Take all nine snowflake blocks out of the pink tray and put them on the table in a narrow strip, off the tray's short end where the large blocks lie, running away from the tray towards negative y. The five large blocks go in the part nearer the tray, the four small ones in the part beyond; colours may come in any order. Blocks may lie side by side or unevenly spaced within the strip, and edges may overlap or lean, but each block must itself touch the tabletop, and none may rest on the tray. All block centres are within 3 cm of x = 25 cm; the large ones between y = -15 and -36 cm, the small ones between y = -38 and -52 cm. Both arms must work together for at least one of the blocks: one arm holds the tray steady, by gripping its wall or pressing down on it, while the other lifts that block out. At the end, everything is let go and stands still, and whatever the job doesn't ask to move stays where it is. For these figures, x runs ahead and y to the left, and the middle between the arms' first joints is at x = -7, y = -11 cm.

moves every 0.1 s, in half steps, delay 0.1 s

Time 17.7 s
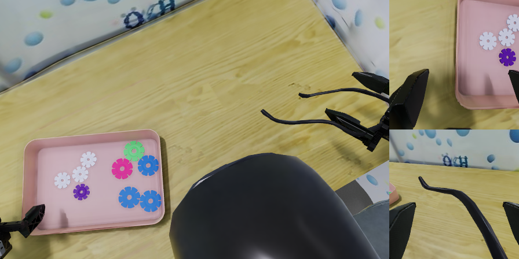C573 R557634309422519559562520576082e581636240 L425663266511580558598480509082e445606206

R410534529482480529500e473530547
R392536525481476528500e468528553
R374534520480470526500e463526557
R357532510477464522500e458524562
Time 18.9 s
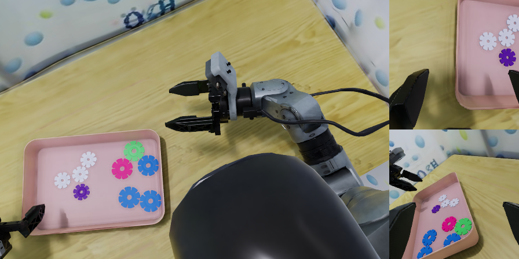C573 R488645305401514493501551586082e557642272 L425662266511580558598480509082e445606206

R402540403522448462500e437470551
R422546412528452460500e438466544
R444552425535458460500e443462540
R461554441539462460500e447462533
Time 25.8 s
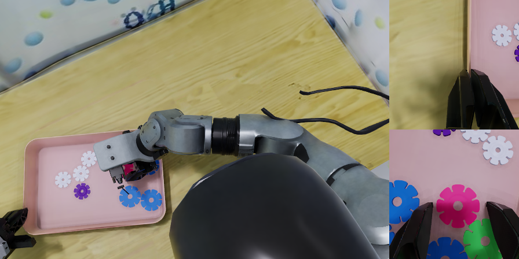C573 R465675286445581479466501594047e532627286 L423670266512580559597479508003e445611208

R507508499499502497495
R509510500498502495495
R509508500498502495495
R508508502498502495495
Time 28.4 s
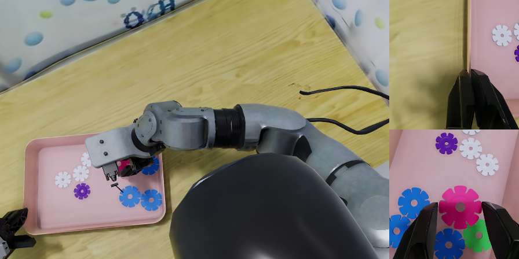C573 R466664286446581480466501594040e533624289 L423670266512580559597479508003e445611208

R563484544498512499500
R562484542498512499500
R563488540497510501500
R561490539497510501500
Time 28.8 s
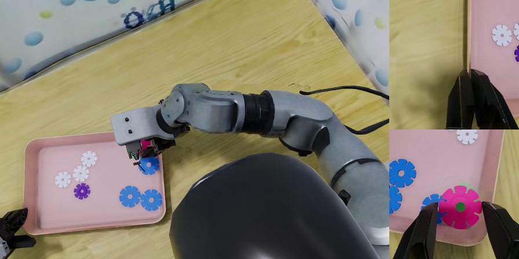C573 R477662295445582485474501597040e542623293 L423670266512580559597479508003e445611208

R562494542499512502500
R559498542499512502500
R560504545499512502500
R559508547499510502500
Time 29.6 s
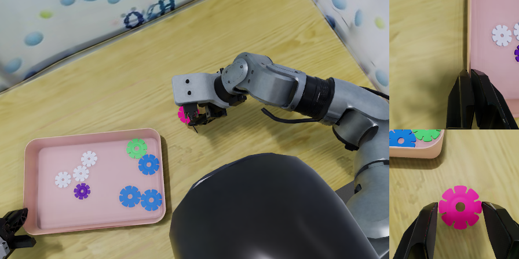C573 R501665312443582492490502599040e563622293 L423670266512580559597479508003e445611208

R562514553501514503500
R564516554500514500500
R568516556500514500500
R570516557501514498500
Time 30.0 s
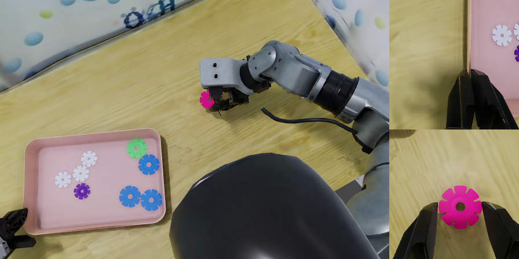C573 R511667321442581496497502600040e569621292 L423670266512580559597479508003e445611208

R572518556503514499500
R574518557503514499500
R575518555501514498500
R565520548501512498500
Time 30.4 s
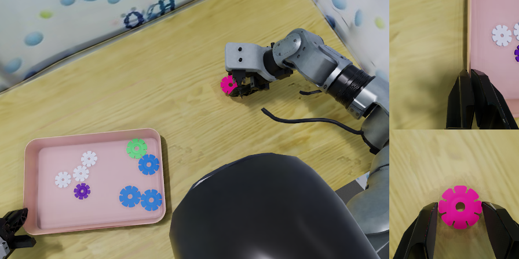C573 R522670330441581501504502600040e571621291 L423670266512580559597479508003e445611208

R556524539501512498500
R535520523501508498500
R521518511
R513514505
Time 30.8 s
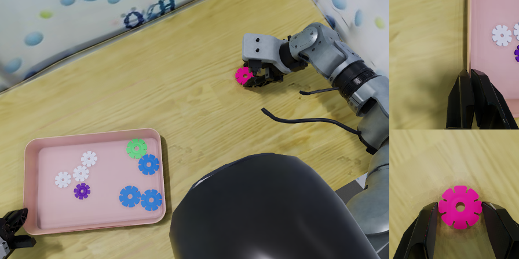C573 R528674334441581504509502600040e570621291 L423670266512580559597479508003e445611208

R510512503
R510510503
R510508503
R511508501499500497514
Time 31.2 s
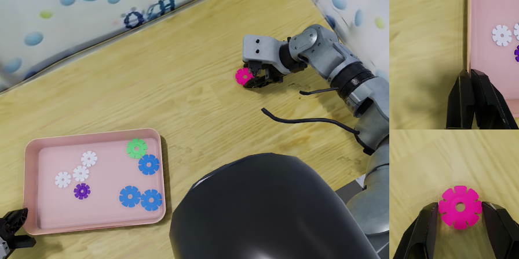C573 R528675334441581504509502600040e569622291 L423670266512580559597479508003e445611208

R511506501499500497511
R511506501499500497505
R510504498
R510504498
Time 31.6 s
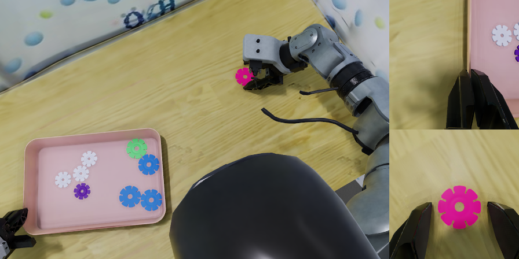C573 R528675335441581504509502600051e569622291 L423670266512580559597479508003e445611208

R507504499
R493486483499498497500
R475468466499492497500
R451466447500486500500
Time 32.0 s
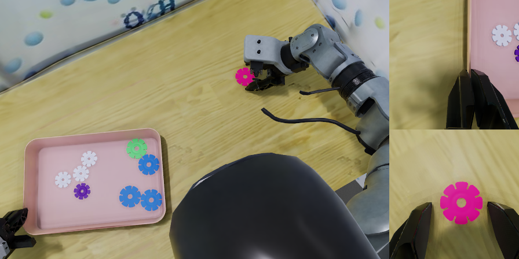C573 R528673332443582503507501600051e571621291 L423670266512580559597479508003e445611208

R437472440499484502500
R440482439499484502500
R442482438499484502500
R442484438499484502500
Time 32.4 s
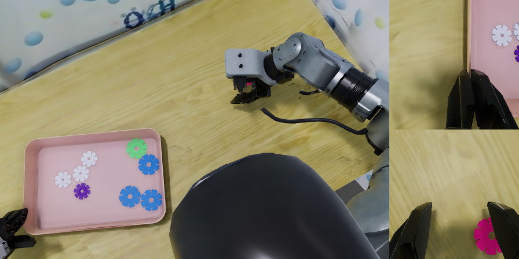C573 R518669322443582497497501600051e572621290 L423670266512580559597479508003e445611208

R441484435497484501500
R440484437499484502500
R442484438499484502500
R442484438500484500500
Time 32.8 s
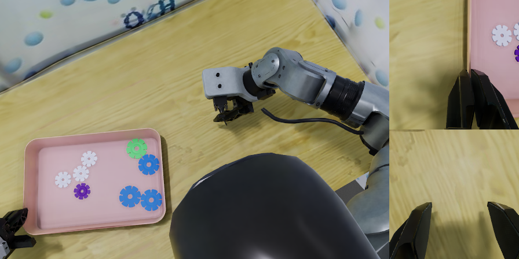C573 R508666311443582491486501599051e569622291 L423670266512580559597479508003e445611208

R442484438500484500500
R444484439500484500500
R446486440500484500500
R446486440498484499500
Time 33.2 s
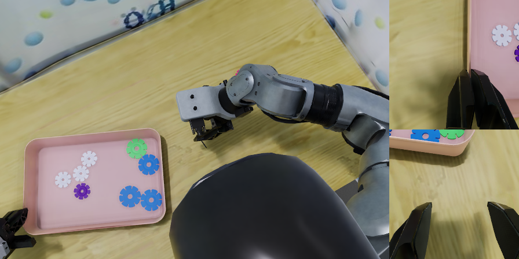C573 R497663301444581485476501597051e563623293 L423670266512580559597479508003e445611208

R447486438498484499500
R448486439498486499500
R448494439500484500500
R446500440500484500500
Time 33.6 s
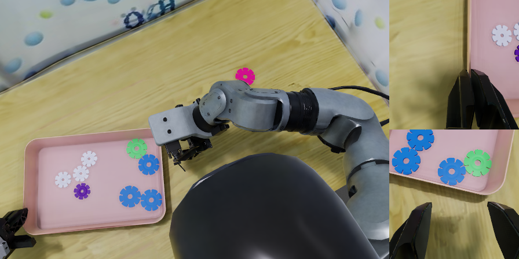C573 R489661292445581480468502595051e554624293 L423670266512580559597479508003e445611208

R448506443500484500500
R451518447501488498500
R454528453503488499500
R458530460503490499500
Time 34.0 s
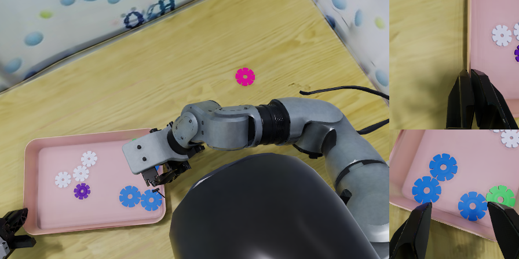C573 R478664279448581473458503591051e544626291 L423670266512580559597479508003e445611208

R466524471502490501500
R474522477502492501500
R477520479501494503500
R480518483501494503500
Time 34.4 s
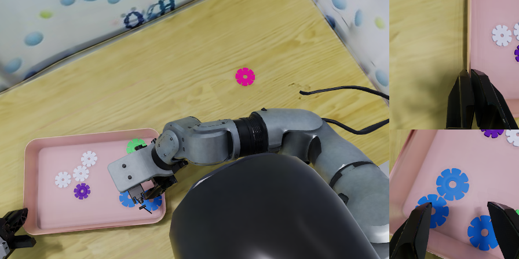C573 R474668275450582472454503589051e539627289 L423670266512580559597479508003e445611208

R483514484
R487512486
R487508486
R489508487501496503500
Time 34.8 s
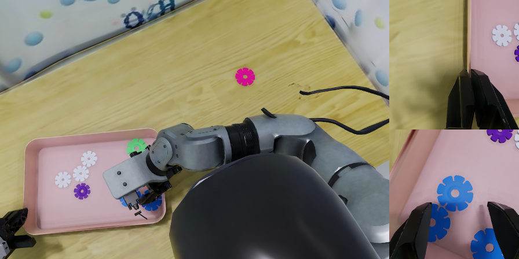C573 R472671274450582471453502588051e537628287 L423670266512580559597479508003e445611208

R489508487
R488508485
R490506485499496502500
R492502489
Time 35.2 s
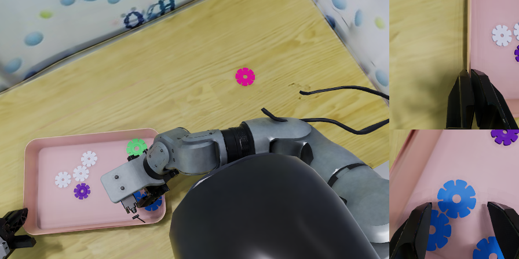C573 R471673273451582471452502588051e536629286 L423670266512580559597479508003e445611208

R495498493
R493496492
R493494492
R493494492
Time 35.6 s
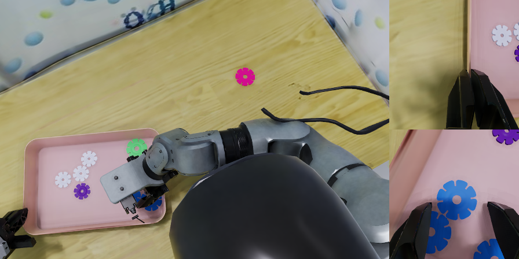C573 R470673272451582471452502587051e535629286 L423670266512580559597479508003e445611208

R497496494
R497498496
R497498496
hold
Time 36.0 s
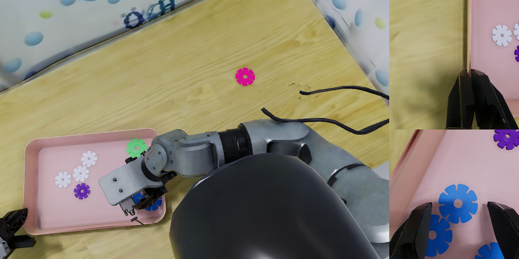C573 R470673272450582471451502587051e535629286 L423670266512580559597479508003e445611208

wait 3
R502506501
R504514502
R504522500
R505526503
R504518502500500500495
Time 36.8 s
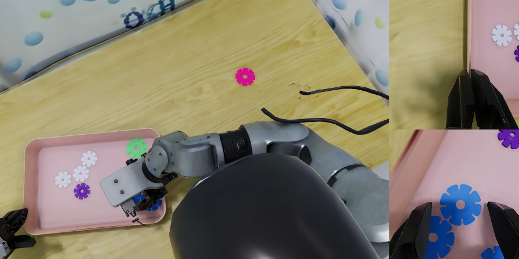C573 R470674271450581470450502587051e535630285 L423670266512580559597479508003e445611208

R502510501500500500495
R506510501499502497495
R506510501500502496495
R508508502500502496495
